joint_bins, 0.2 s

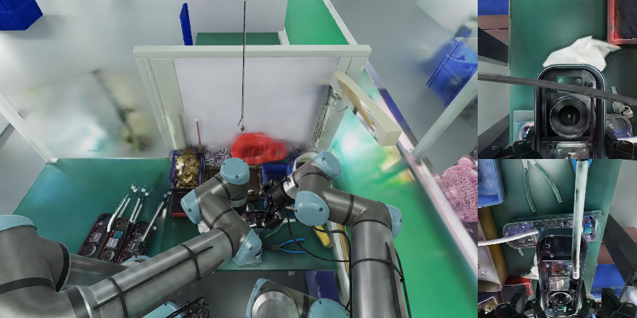R joints 69 -116 131 -92 -60 -114, 319 -49 217, 0 53 -85, -100 0 0, 88. L joints 39 -104 131 -117 -90 38, 319 25 146, -1 0 -100, 100 1 -1, 74. Camera -64 24 980, 63 -1 -78, -2 -100 0

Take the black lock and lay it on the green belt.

128 128 128 128 128 128 255 128 128 128 128 128 128 146
